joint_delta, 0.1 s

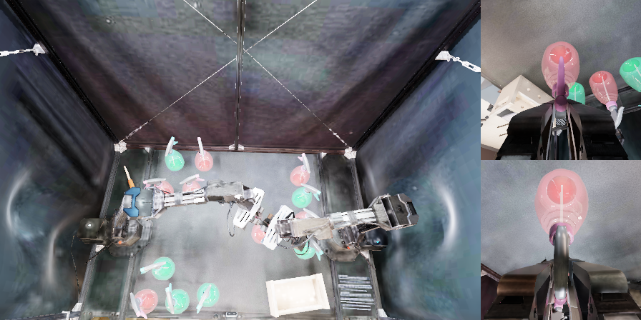R joints 11 -13 16 -16 70 -136, -4 -109 234, 22 33 -92, -86 51 -2, 11. L joints 7 25 -35 -13 81 -144, 10 -86 243, -19 -34 -92, 86 -51 1, 10. Camera -229 8 1245, 44 -2 -90, 2 -100 3

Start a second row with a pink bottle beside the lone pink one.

R499501509497498506489 L500503499500496497490
